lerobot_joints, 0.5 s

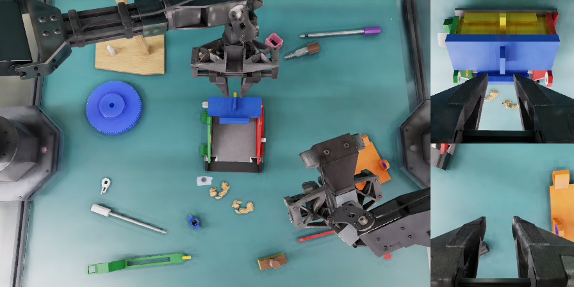R joints 31 4 31 -28 64 116, -76 -159 96, 43 17 -89, 32 -95 -2, 22. L joints 18 34 -16 -15 80 -65, 103 -12 107, -31 0 -95, -3 -100 1, 21. Camera -156 -7 792, 22 4 -97, 0 -100 -5
{"right_j1.pos": 31.5, "right_j2.pos": 3.8, "right_j3.pos": 31.3, "right_j4.pos": -28.0, "right_j5.pos": 64.2, "right_j6.pos": 115.8, "right_grip.pos": 30, "left_j1.pos": 18.4, "left_j2.pos": 33.6, "left_j3.pos": -16.3, "left_j4.pos": -15.3, "left_j5.pos": 80.1, "left_j6.pos": -65.1, "left_grip.pos": 28}

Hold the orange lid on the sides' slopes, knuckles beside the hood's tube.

{"right_j1.pos": 37.0, "right_j2.pos": -5.7, "right_j3.pos": 41.7, "right_j4.pos": -22.7, "right_j5.pos": 62.8, "right_j6.pos": 115.9, "right_grip.pos": 29, "left_j1.pos": 18.4, "left_j2.pos": 33.6, "left_j3.pos": -16.3, "left_j4.pos": -15.3, "left_j5.pos": 80.1, "left_j6.pos": -65.1, "left_grip.pos": 28}
